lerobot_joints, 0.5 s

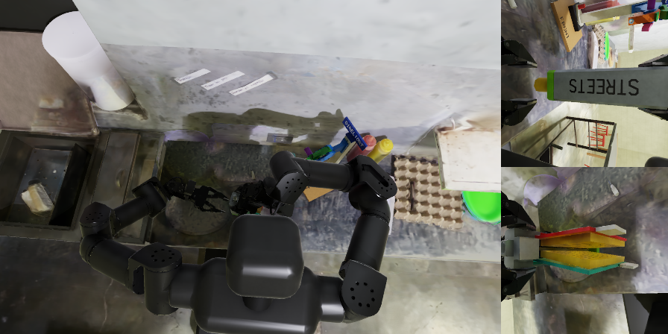R joints -76 -22 73 -119 56 -71 46, 274 85 287, 9 49 -87, -98 18 0, 48. L joints -35 64 -85 -89 45 -34 -55, 287 140 134, -18 -95 -26, -98 19 0, 41. Camera 37 29 1284, 34 2 -94, 8 -100 1
{"right_j1.pos": -75.8, "right_j2.pos": -21.9, "right_j3.pos": 73.1, "right_j4.pos": -118.6, "right_j5.pos": 55.8, "right_j6.pos": -71.5, "right_j7.pos": 45.9, "right_grip.pos": 45, "left_j1.pos": -35.1, "left_j2.pos": 64.2, "left_j3.pos": -84.8, "left_j4.pos": -89.5, "left_j5.pos": 44.9, "left_j6.pos": -34.1, "left_j7.pos": -54.7, "left_grip.pos": 38}

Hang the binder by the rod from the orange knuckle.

{"right_j1.pos": -75.9, "right_j2.pos": -22.0, "right_j3.pos": 73.1, "right_j4.pos": -118.6, "right_j5.pos": 55.8, "right_j6.pos": -70.8, "right_j7.pos": 45.9, "right_grip.pos": 3, "left_j1.pos": -35.1, "left_j2.pos": 64.2, "left_j3.pos": -84.8, "left_j4.pos": -89.5, "left_j5.pos": 44.9, "left_j6.pos": -34.1, "left_j7.pos": -54.7, "left_grip.pos": 39}
